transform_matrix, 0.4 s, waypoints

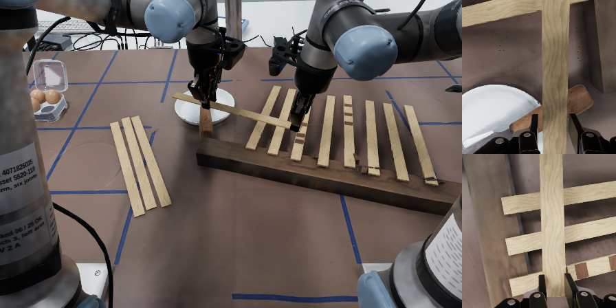R 427 -145 113, 6 13 -99, 91 -42 0, 23. L 527 70 109, 0 0 -100, -91 42 0, 32. Camera -149 -14 601, 70 3 -71, 2 -100 -3
right matrix: 0.417 0.907 0.055 0.427 0.898 -0.420 0.128 -0.145 0.139 -0.004 -0.990 0.113; gripper: 0.023
left matrix: -0.425 -0.905 0.003 0.527 -0.905 0.425 -0.004 0.070 0.002 -0.005 -1.000 0.109; gripper: 0.032

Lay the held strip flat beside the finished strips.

right matrix: 0.415 0.908 0.055 0.427 0.899 -0.419 0.129 -0.145 0.140 -0.004 -0.990 0.113; gripper: 0.046
left matrix: -0.427 -0.904 -0.003 0.527 -0.904 0.427 0.003 0.070 -0.002 0.004 -1.000 0.104; gripper: 0.000
